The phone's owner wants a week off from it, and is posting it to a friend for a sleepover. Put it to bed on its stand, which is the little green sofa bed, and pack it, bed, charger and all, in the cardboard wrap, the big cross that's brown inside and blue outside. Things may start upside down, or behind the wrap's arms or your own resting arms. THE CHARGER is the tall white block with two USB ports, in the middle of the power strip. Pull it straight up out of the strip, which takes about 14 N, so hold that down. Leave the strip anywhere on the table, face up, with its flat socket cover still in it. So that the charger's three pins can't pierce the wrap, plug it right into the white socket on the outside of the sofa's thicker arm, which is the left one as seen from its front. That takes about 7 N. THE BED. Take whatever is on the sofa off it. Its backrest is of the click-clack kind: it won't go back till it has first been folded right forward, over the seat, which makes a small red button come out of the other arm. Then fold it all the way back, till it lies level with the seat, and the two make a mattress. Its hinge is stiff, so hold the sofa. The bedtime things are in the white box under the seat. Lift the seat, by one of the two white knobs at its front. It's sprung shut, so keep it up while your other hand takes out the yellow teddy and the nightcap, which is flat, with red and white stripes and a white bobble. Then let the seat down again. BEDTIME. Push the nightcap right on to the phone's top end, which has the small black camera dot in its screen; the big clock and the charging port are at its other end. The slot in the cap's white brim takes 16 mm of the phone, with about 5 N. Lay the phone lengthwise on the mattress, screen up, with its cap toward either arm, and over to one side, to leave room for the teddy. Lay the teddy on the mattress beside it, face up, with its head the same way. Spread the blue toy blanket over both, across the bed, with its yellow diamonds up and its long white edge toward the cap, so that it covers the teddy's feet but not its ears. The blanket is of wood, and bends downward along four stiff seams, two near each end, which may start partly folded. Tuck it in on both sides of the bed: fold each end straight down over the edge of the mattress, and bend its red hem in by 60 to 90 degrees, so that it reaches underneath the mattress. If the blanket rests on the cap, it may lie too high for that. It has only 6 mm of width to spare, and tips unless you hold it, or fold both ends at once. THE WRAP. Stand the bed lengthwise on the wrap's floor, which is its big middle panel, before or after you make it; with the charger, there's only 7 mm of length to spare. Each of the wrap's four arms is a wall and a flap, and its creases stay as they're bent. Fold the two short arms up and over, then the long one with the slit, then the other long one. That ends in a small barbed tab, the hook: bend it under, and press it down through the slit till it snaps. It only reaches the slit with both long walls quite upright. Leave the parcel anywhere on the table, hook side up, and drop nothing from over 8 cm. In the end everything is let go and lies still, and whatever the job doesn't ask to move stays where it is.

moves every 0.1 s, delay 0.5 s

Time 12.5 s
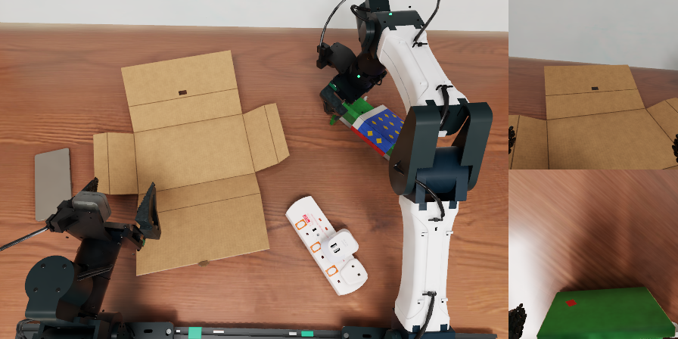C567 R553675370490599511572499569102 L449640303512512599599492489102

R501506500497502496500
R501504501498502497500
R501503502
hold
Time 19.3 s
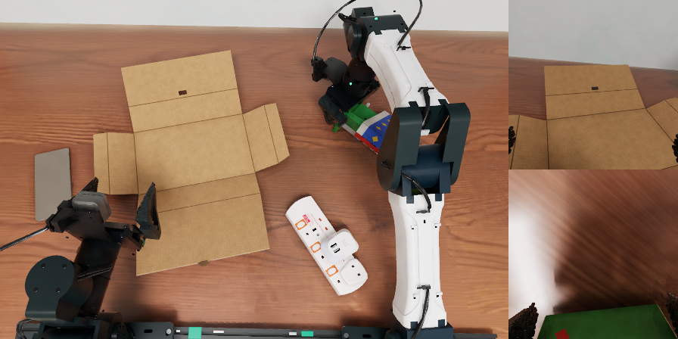C567 R553681365497600499574503567086 L449640303512512599599492489102

R500477505505500500490
R500477504505500500490
R500477505505500500490
R500477504505500500490
R500477505505500500490
R500477504505500500490
R500477505505500500490
R500477504505500500490
R500477505505500500490
R500477504505500500490
R500477504505500500490
R500477504505500500490
R500477504505500500490
R500477504505500500490
R500480504504500500490
R501487502
R501495501
hold
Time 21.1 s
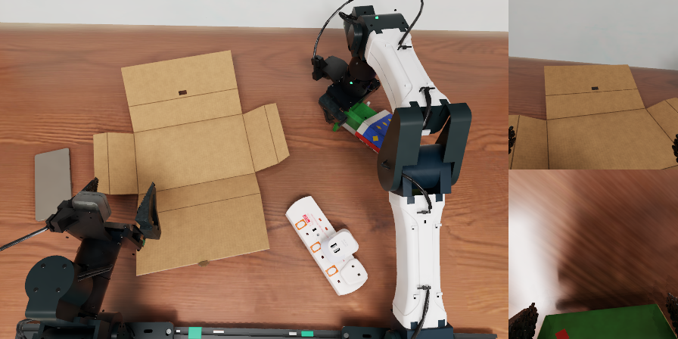C567 R553679365497600500574502568086 L449640303512512599599492489102

R501499501
R501499502
R501499502
R501496495499506500490
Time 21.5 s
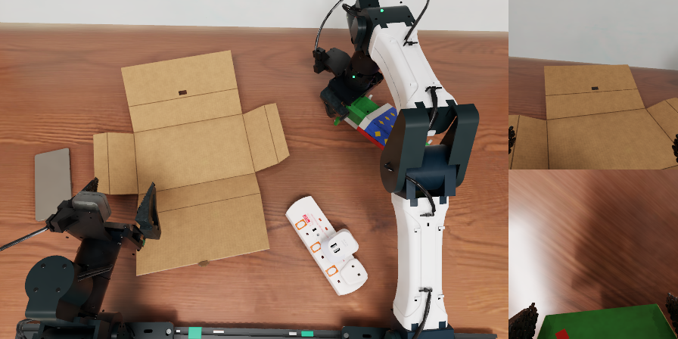C567 R553675366497600503574500568086 L449640303512512599599492489102

R500494489497512500490
R499490487497518499490
R499488489498521499490
R500489491499523499490
R499492492499524499490
R498495494499525498490
R497497495499525498490
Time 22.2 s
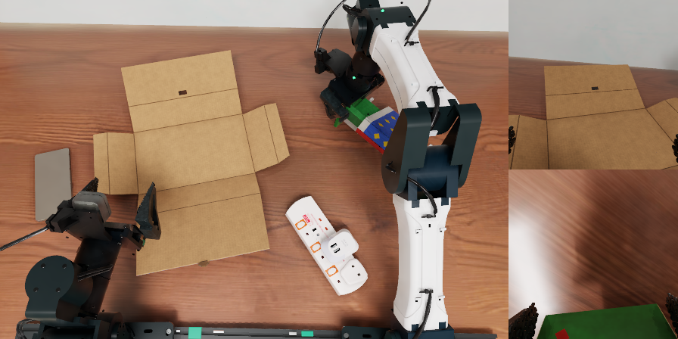C567 R553673364497600502579501561086 L449640303512512599599492489102

R497499496499525499490
R497499496499525499490
R497499497500526499490
R496500497500526499490
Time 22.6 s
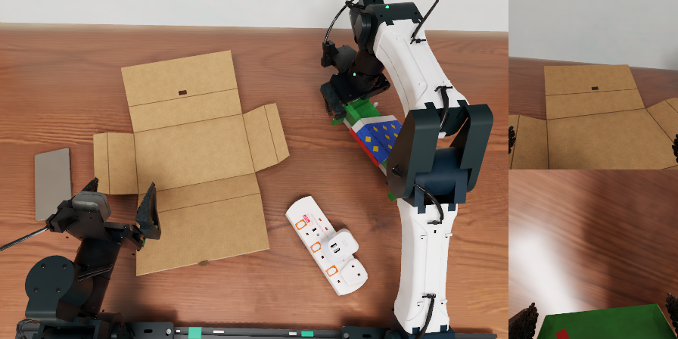C567 R553669362498600502591501541086 L449640303512512599599492489102

R495500496499526499490
R494500497500525499490
R494501497500525500490
R494500496499525500490
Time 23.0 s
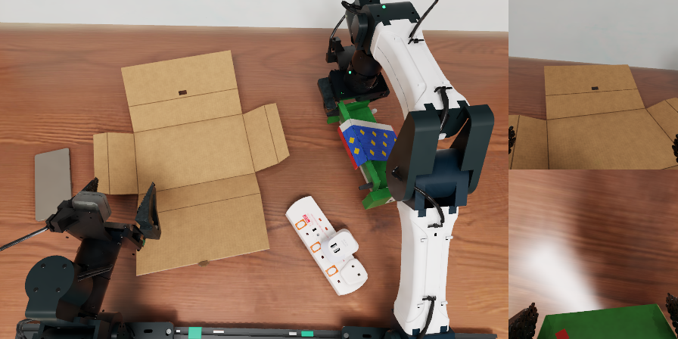C567 R552668360499600501598501518086 L449640303512512599599492489102

R493500496499526500490
R492500497500526500490
R490500496500526500490
R489499494500525501490
